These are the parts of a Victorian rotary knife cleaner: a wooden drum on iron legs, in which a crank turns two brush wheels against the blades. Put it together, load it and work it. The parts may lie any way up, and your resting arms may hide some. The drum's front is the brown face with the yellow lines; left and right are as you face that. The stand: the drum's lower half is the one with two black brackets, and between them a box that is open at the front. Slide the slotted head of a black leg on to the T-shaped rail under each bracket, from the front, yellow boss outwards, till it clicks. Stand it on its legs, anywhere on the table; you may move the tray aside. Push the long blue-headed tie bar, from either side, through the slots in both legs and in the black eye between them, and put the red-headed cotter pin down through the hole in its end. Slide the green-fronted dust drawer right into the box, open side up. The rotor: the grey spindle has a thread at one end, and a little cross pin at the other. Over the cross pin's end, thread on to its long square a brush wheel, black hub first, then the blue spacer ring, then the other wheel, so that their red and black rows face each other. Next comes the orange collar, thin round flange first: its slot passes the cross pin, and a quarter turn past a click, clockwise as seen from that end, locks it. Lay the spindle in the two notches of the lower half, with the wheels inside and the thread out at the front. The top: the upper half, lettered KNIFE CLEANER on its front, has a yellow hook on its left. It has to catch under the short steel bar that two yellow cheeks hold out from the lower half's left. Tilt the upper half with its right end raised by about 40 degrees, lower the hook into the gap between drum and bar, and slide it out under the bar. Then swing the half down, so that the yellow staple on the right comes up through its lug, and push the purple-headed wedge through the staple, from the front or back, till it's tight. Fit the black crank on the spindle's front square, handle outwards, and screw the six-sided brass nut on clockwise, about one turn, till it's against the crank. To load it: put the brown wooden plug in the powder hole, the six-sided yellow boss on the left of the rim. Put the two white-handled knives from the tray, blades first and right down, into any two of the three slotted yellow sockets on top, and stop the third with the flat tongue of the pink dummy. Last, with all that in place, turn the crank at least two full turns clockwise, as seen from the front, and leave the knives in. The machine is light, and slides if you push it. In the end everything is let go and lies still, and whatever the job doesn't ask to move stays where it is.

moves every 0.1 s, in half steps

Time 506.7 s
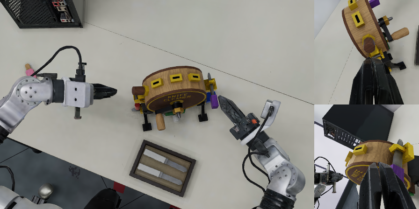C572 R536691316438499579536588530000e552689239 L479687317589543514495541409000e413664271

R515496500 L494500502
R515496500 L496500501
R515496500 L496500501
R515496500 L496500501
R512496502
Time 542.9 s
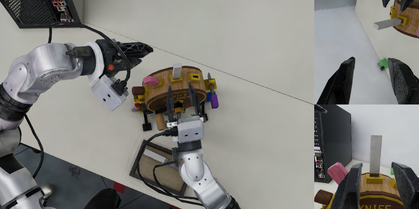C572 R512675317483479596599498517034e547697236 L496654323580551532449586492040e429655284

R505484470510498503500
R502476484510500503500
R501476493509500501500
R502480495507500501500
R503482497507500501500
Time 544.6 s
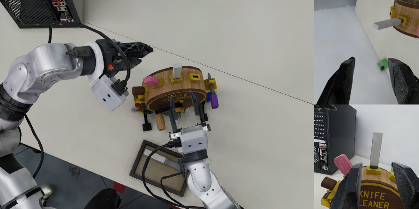C572 R513676311475487596597490524033e552693231 L496654323580551532449586492040e429655284

R479562463454468471495
R479560463455466473494
R482560462454466471500
R484562461452468472495
R487562462452470472500
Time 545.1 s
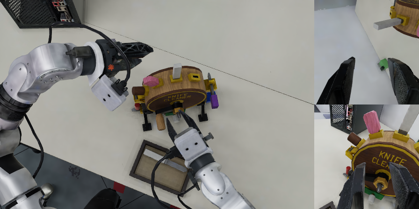C572 R509688304453525585583480552025e559681229 L496654323580551532449586492040e429655284

R486564460452470472500
R491570461449470471500
R494572459449472469500
R498574458449474469500
R498576458449474469500
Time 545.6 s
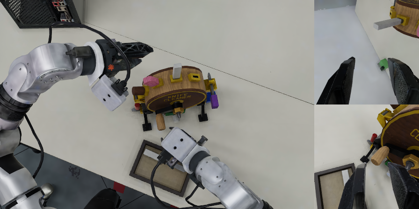C572 R505700295446561558563484576024e559673235 L496654323580551532449586492040e429655284

R495578457449474469500
R497580460451474468500
R500584461454474467500
R500578472464482474500
R500572485475490480500
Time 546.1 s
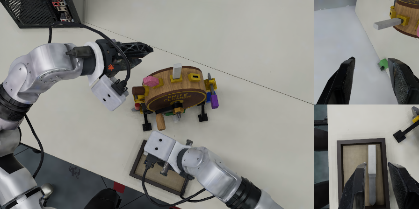C572 R501716287452585524542499591024e554671246 L496654323580551532449586492040e429655284

R499558498487498488500
R498546505493502494500
R500528506
R504512505
R506504504
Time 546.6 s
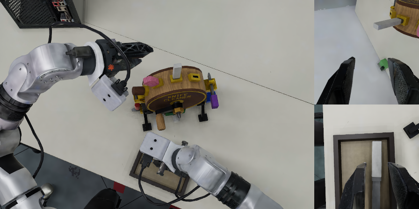C572 R500723287455587519541501591024e551674249 L496654323580551532449586492040e429655284

R503502501
R505502502
R504502500
hold
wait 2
R493518505
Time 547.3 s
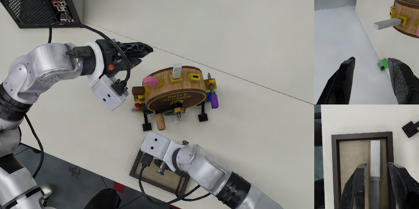C572 R500723287455587520542501591024e551674249 L496654323580551532449586492040e429655284

R487536510
R483538511
R486532512
R487524512
R489520509
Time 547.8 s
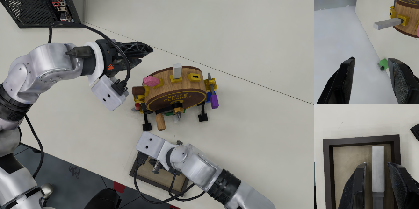C572 R497730289455587519543502590024e548678251 L496654323580551532449586492040e429655284

R492514507
R491512506
R493508505
R494504502
R496500501503500501476
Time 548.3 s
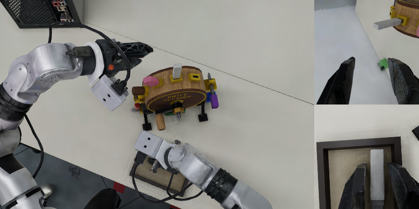C572 R496733290455587519543502590024e547680252 L496654323580551532449586492040e429655284

R496500500503500501476
R495500498501500502485
R495500498500498500485
R497500497500498500485
R497500497
R497500497
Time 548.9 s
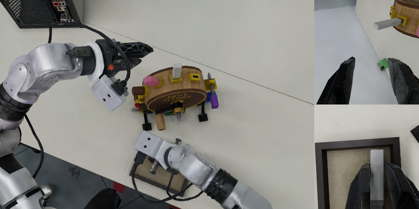C572 R496733290455587520543501590015e547679251 L496654323580551532449586492040e429655284

hold
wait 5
R512450502503504503490 L499524503511506485500
R526402505505508507490 L500550504523512471500
R549370510513518521490 L501560502531518466500
R564370513519524531490 L510546492535522464500
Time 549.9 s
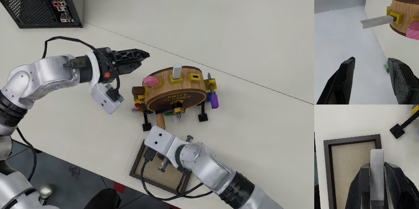C572 R504718291454584528550499586016e553673246 L495665326588534532463593503040e423662282

R565378521526528539490 L506536493532520468500
R553382530533528545490 L502532495529516471500
R549388541536530546490 L503524497524514475500
R549390547538532545490 L503522501520512479500
R546394550538534547490e510514455 L500508500514506486500
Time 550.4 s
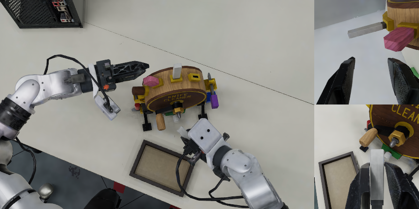C572 R517698297442559555569501572016e561670230 L496674325596511526483596521040e422668281

R552396550538536547490e507520463 L498500501507502495500
R552396550539538544490 L500492500
R554394549541538542490 L502492499
R555400547539538543490 L501492497
R555404547538538545490 L501492497
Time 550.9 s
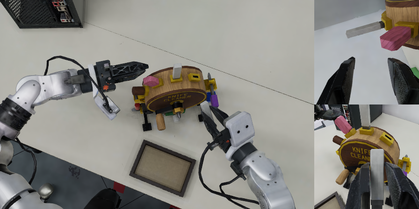C572 R528681307448524582585510551016e561676225 L496674325596510526484596523040e422669281

R553406546538538545490 L500494500
R556408542536540546490 L500494500
R556410542535540544490 L500496500
R556414542535538544490
R554420543535538544490
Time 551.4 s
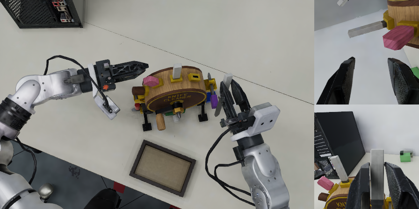C572 R537665317470488595590530532016e558684230 L496673325596509526484596523040e422669281

R553422541535540544490
R542438546534540542490
R530452548534540540490
R508484542528534532490
R492510533522528523490
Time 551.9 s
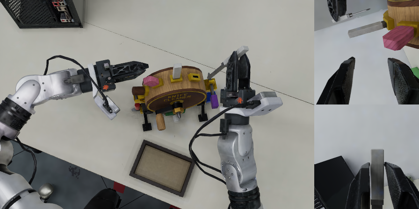C572 R541658328504463593582554518016e547693242 L496673325596509526484596523040e422669281

R486522514515518509490
R484522502508510499490
R490510496505504496490
R488500498
R492494497
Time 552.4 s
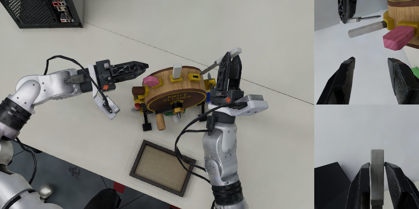C572 R539662330511460591582556515016e541697244 L496673325596509526484596523040e422669281

R495494498
R495492498
R495492498
R495492498
R495492498
R497494499
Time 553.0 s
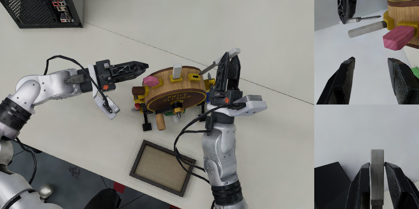C572 R538662329510459591582555516016e541697244 L496673325596509526484596523040e422669281

R500496500
hold
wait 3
R497502499
R496506500499500498490
R493508499499502496490
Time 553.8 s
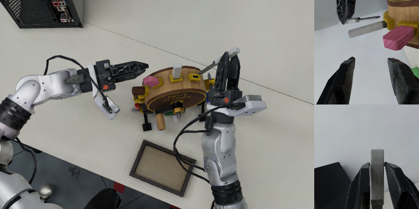C572 R538661329510458590582554516016e541697245 L496673325596509526484596523040e422669281

R491512499
R493510499
R496508500
R497506499
R498506501
R498506501
R498508501
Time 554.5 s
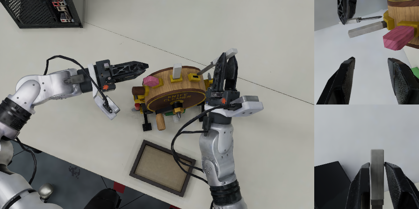C572 R537662329510459590583553515016e541697244 L496673325596509526484596523040e422669281

R498506501
hold
hold
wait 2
R500504500501498497490
R500506500
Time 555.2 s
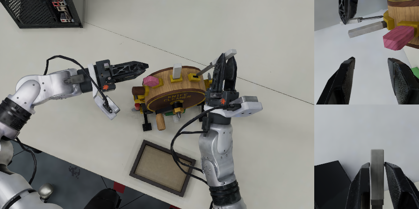C572 R537663329510459591583553515016e540697244 L496673325596509526484596523040e422669281

R497510499
R495512498
R491512499
R491512499
R493512499
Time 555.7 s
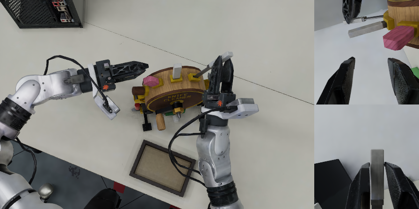C572 R535665329509458590583553516016e539699244 L496673325596509526484596523040e422669281

R493512499
R492514501
R492516501
R493514499
R493516499
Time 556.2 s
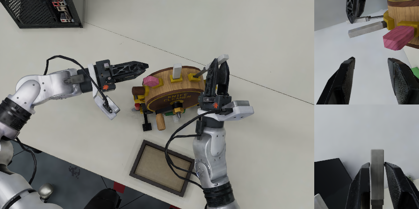C572 R533668328509458590583553516016e538700243 L496673325596509526484596523040e422669281

R493516499
R494514500
R492516501
R491516499
R493516499
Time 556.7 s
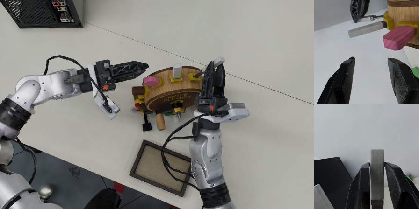C572 R532670328509458590583553516016e536701243 L496673325596509526484596523040e422669281

R491516499
R491516499
R491516499
R491516499
R491516499
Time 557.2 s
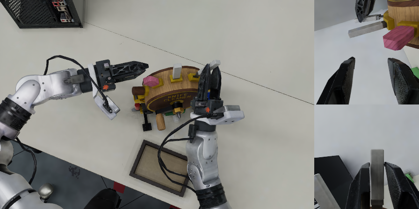C572 R530673328509458590583553516016e535703242 L496673325596509526484596523040e422669281

R491514499
R491514499
R491516499
R491516499
R494510500
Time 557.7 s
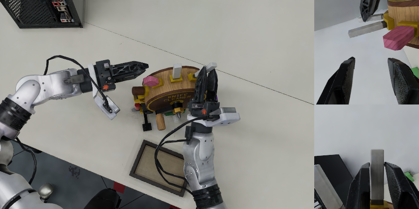C572 R529675328509458590583553516016e533704242 L496673325596509526484596523040e422669281

R496508500
R496508501
R496508501
R496508501
R496508501
R496508501
R496508501
R496506501
R498506501
R498506501
R498502501498500501520
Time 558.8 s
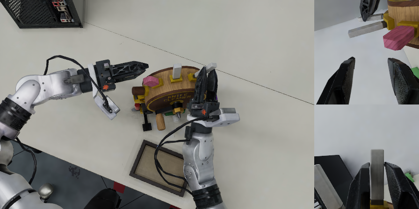C572 R529676328509458590584552516017e533704242 L496673325596509526484596523040e422669281

R502498499500500500520
R502502484502500499515
R505496470506502500500
R501494461508502499500
R501490459509502501500
